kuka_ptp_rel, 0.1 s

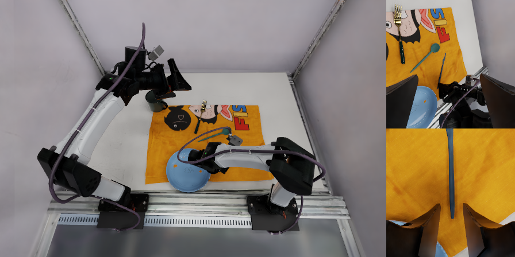R joints 67 100 59 -61 40 108, 177 -107 43, 52 -40 -75, -61 -79 1, 34. L joints -20 86 90 -37 29 -37, 348 75 319, 51 -70 -50, -23 -67 70, 89. Camera -111 16 850, 49 1 -87, 2 -100 0

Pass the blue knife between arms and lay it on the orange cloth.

R: PTP_REL {A1 0.03, A2 0.67, A3 -0.95, A4 1.65, A5 -0.02, A6 -0.11}
R: GRIP(32.7)
L: PTP_REL {A1 -0.02, A2 0.10, A3 0.00, A4 -0.07, A5 0.15, A6 0.70}
